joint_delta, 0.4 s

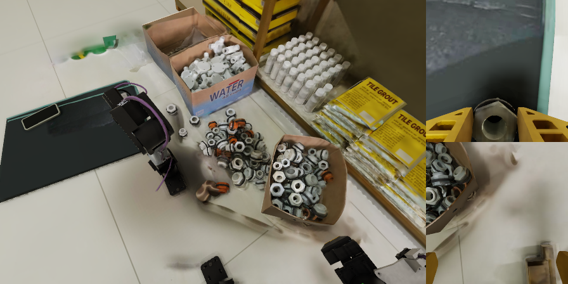R joints -12 77 98 -84 -6 -12, 271 -273 316, 47 0 -88, 1 -100 1, 93. L joints 105 76 31 -8 9 8, -54 539 59, 0 61 -79, 100 5 4, 30. Camera 33 -87 784, 22 41 -89, 89 -46 1

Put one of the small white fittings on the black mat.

L507499487526506504495
